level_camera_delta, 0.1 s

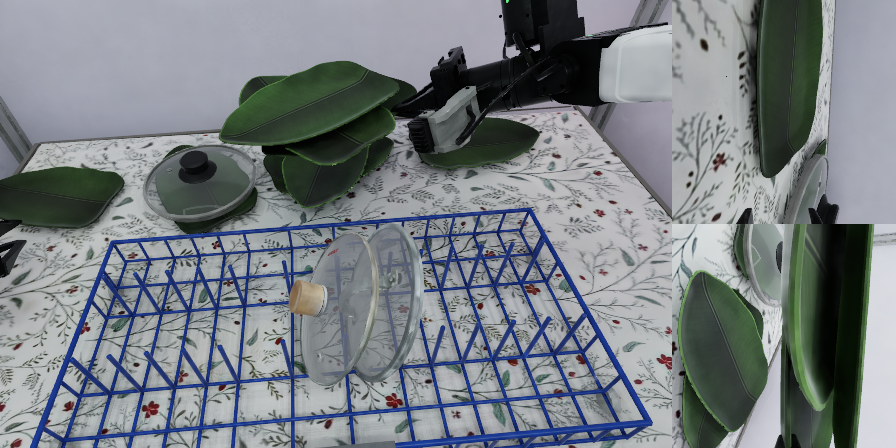R 77 306 498, -85 41 34, -34 -91 25, 2. L -468 420 391, 6 47 88, 6 -88 47, 28. Camera 486, -3 73 69, 100 3 0

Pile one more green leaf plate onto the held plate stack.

R500499500500500500498 L502526498493504498499
